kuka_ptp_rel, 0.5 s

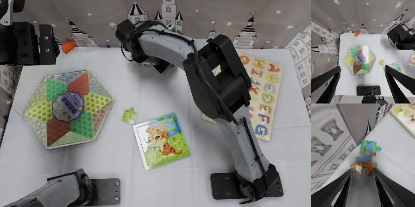R joints 38 138 106 -58 39 91, 428 -34 21, 39 -49 -78, -80 -60 -2, 51. L joints 12 76 98 -84 6 10, 271 271 314, 47 0 -88, 0 -100 0, 98. Camera 10 38 684, 35 -3 -94, -4 -100 1

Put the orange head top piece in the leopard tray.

R: PTP_REL {A1 0.03, A2 0.51, A3 0.03, A4 -0.03, A5 0.00, A6 0.09}
R: GRIP(51.2)
